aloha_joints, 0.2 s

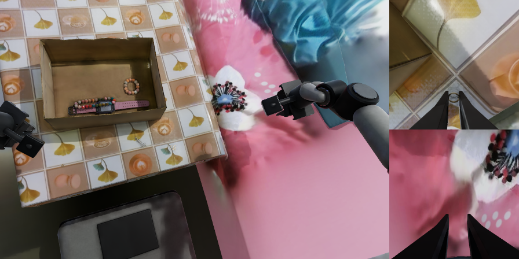R joints -58 89 -65 -90 -3 -14 -64, 349 -483 175, 0 1 -100, 100 7 0, 21. L joints -51 45 -67 -70 -27 -34 -42, 461 195 35, 7 -34 -94, -65 70 -30, 11. Camera 213 5 798, 19 -32 -93, -26 -93 27
[-0.894, 0.786, -1.164, -1.227, -0.466, -0.594, -0.729, 0.13, -1.005, 1.552, -1.142, -1.565, -0.045, -0.242, -1.118, 0.23]

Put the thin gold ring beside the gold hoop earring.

[-0.878, 0.748, -1.136, -1.174, -0.489, -0.619, -0.730, 0.06, -1.005, 1.552, -1.142, -1.565, -0.045, -0.242, -1.118, 0.23]
